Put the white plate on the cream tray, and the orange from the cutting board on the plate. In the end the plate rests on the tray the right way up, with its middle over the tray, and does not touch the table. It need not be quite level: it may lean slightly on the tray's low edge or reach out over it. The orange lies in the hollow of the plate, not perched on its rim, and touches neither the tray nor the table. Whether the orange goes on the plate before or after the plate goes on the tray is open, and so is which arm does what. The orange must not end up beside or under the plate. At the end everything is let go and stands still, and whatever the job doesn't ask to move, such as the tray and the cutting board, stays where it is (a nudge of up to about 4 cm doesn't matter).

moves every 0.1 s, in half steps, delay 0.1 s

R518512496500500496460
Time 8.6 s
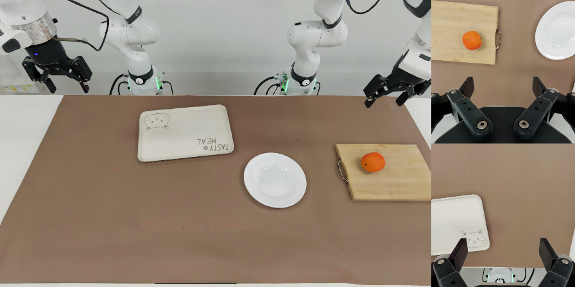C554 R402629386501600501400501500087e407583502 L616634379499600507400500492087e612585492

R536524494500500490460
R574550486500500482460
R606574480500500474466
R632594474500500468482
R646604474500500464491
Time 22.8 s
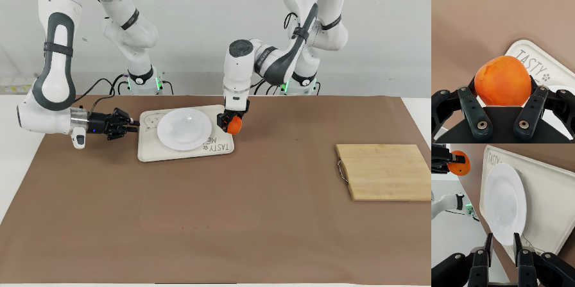C554 R429690407579551533454586476028e398590483 L516700415498600499424498435071e594586494

R486512484506500510500 L492504480
R490510486504500506500 L492502482
R496510490 L492502484
R498510494 L494500484
R498508496 L494500484
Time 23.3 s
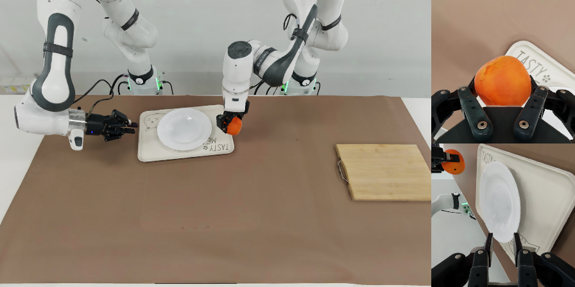C554 R427691406577554534451584478028e397591482 L516700414499600500424499435071e594587493

R498506496 L494500484
R498504496 L494500484
R498504496 L494500484
R500504496 L492500486
R500504498 L494502490
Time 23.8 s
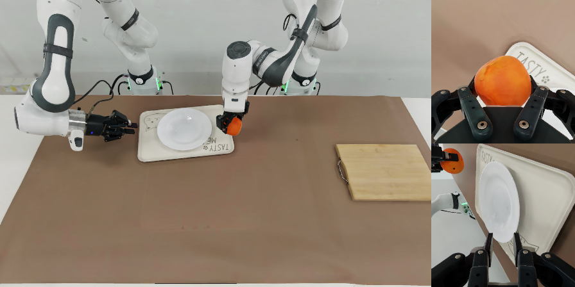C554 R427691406577554534451584478028e397591481 L516700413500600500424500435071e594587492

L496502496
hold
hold
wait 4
L482498506
L462500510
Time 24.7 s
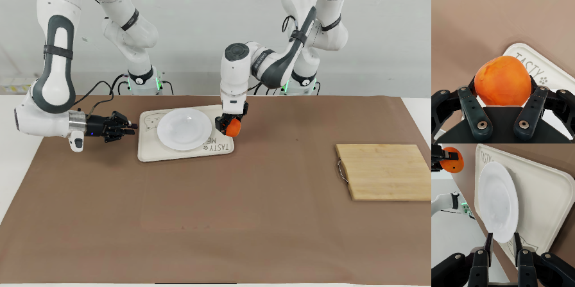C554 R427691405577554534451584478028e397591481 L515700412500600500424500435071e592588491

L422500520
L388504528
L356510534
L338514537
L336516533
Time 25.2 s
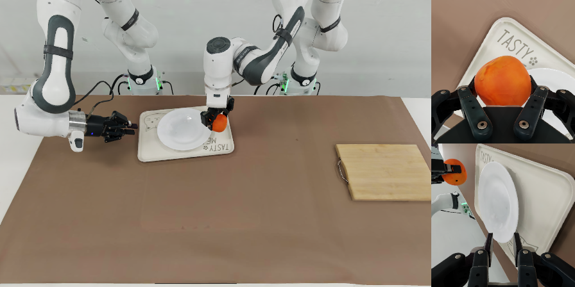C554 R427691405577554534451584478028e397591481 L500699418500600499424499435071e588591488

L340516529
L362522520
L384528514
L420544506
L450558498
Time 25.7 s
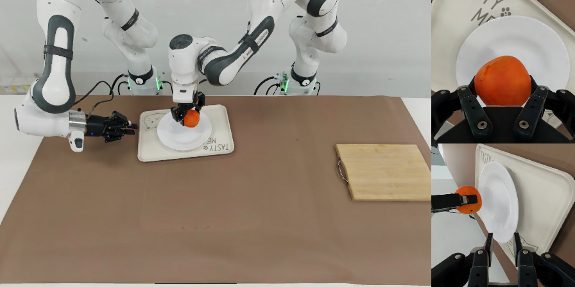C554 R427691405577554534451584478028e397591481 L474702425500600499424500435071e575600480

L476558494
L488552492
L490542492
L490534492
L490524494
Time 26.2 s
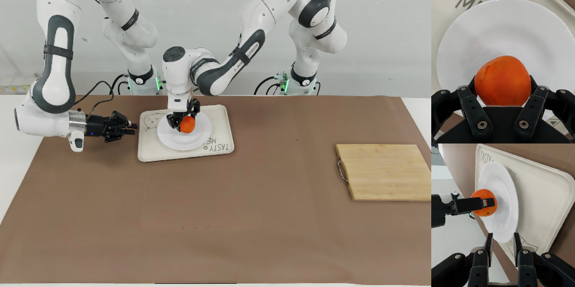C554 R427691405577554534451584478028e397591481 L471711425502600501424502435071e570606476

L490516496
L490512496
L490512496
L490514496496500504516
L492514498498500504516
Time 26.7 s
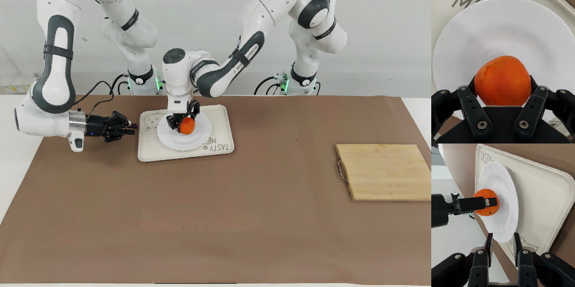C554 R427691405577554534451584478028e397591481 L470712425501600501424502435071e570606476

L496514500498500502516
L498514500500500502513
L502490500
L502468500
L502430502
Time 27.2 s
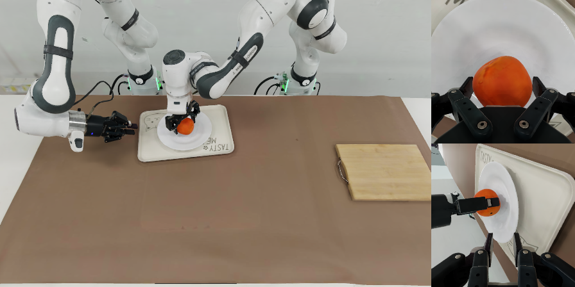C554 R427691405577554534451584478028e397591481 L469714424500600500424500435087e569606476

L504398504
L522378514
L536368524
L578394544
L618422562506504498500
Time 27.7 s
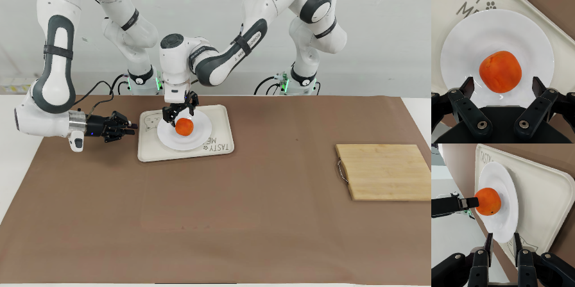C554 R427691405577554534451584478028e397591481 L469698422500600497425498434087e573602480

L656450573508504498500
L684466583506504498500
L690470585
L688472585
L668476579
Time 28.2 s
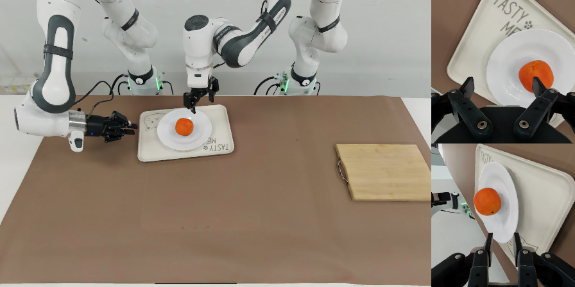C554 R427691405577554534451584478028e397591481 L491688431502600500425501434087e587589493

L648480570
L614486556
L586490544
L556496530502502506500
L534500522502502506500
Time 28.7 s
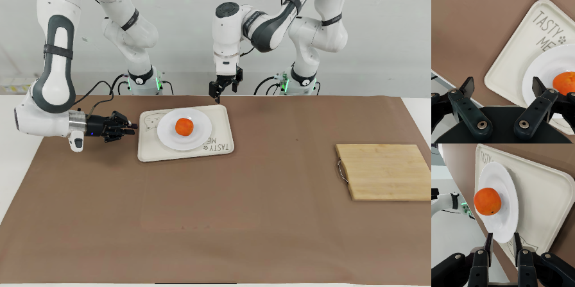C554 R427691405577554534451584478028e397591481 L512685439503600499425501434087e600582510

L522502516504504506500
L516502514504504506500
L514500514504504506500
L514500514502502506500
L514500514502502504500
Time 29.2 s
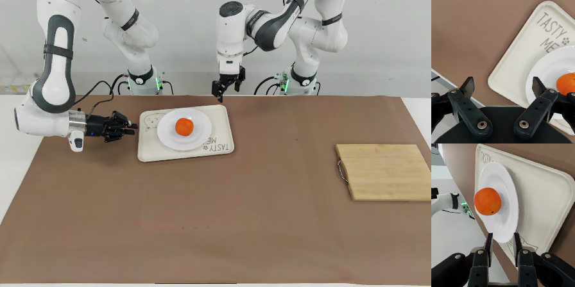C554 R427691405577554534451584478028e397591481 L513685440502600499425501434087e601582513

L514500514502502504500
L514500514504502504500
L514500514504502504500
L514500514504502504500
L514500514504502504500
L514500514504502504500
L516498512
L514496510
L510494508
L504496506
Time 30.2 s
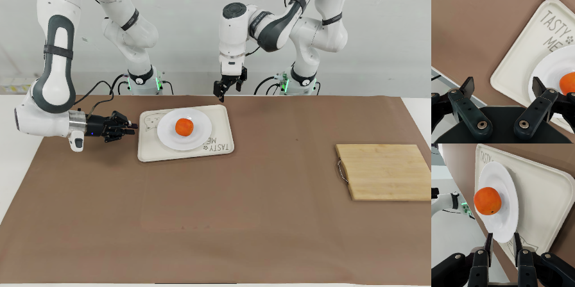C554 R427691405577554534451584478028e397591481 L515685441501600501425501434087e602582514

L502498504
L500498504
L500498504
L498498504
L498498504
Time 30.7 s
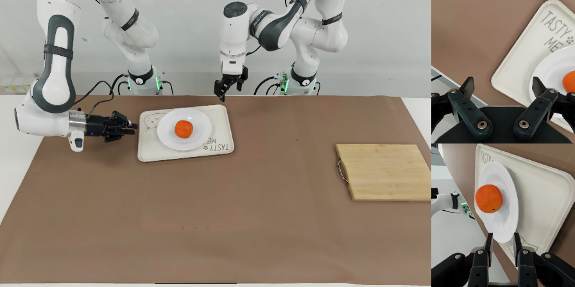C554 R427691405577554534451584478028e397591481 L515685441501600501425501434087e602582514

L498498504
L498498504
L498498504
hold
hold
hold
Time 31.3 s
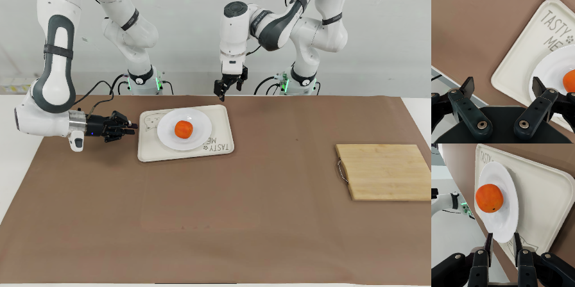C554 R427691405577554534451584478028e397591481 L515685441501600501424501435087e602582514

hold
hold
hold
hold
hold
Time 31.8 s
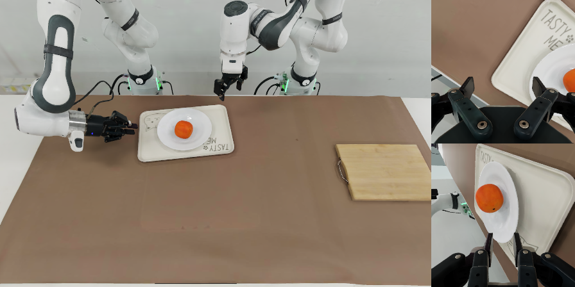C554 R427691405577554534451584478028e397591481 L515685442500600500424501435087e603582515

hold
hold
hold
hold
hold
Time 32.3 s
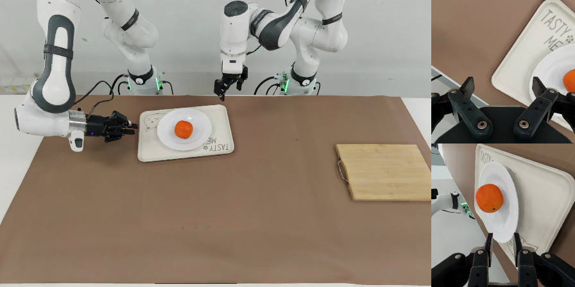C554 R427691405577554534451584478028e397591481 L515685442500600500424501435087e603582515

hold
hold
hold
hold
hold
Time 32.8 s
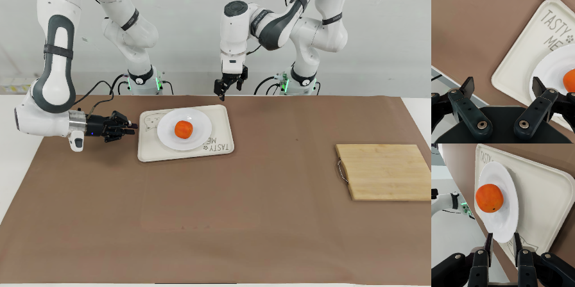C554 R427691405577554534451584478028e397591481 L515685442500600500424501435087e603582515

done
